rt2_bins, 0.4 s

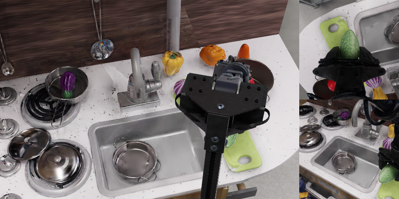R 259 -129 131, 1 0 -100, 24 97 0, 43. Camera -276 138 937, 61 -12 -78, -20 -98 0

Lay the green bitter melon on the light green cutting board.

0 124 116 121 127 128 136 71
